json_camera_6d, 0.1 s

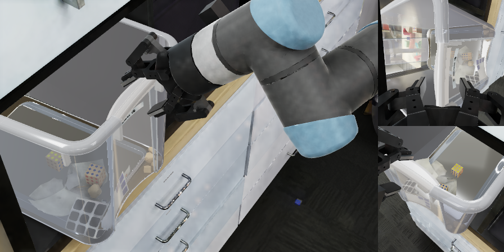R -65 -47 823, -62 26 74, 63 72 28, 51. Camera 855, 0 -69 -73
{"arm": {"position": [-0.065, -0.047, 0.823], "rotation": [0.462, -0.640, 0.614, 0.629, 0.725, 0.281], "gripper": 0.051}}

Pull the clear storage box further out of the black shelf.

{"arm": {"position": [-0.067, -0.049, 0.824], "rotation": [0.464, -0.642, 0.611, 0.627, 0.725, 0.285], "gripper": 0.051}}
